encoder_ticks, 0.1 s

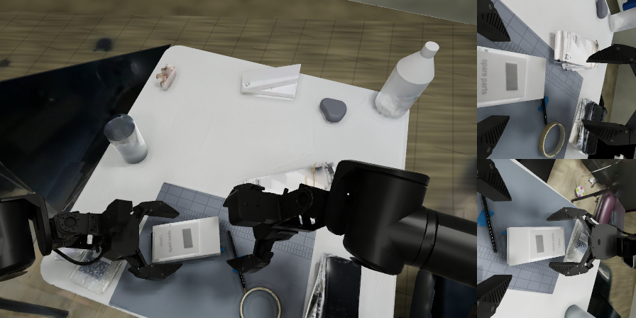R joints -90 -38 101 -118 -54 34 36, 316 83 114, -21 56 -80, 92 38 3, 108. L joints -96 98 -136 -130 44 4 -18, 292 177 44, 33 -70 -63, -90 -44 1, 108. Camera 172 10 759, 44 14 -89, 30 -95 0
1028,1616,3195,701,1434,2430,2453,108,960,3162,501,568,2551,2097,1838,108

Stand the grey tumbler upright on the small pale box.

1028,1616,3195,701,1434,2430,2453,108,958,3203,523,551,2540,2113,1804,108
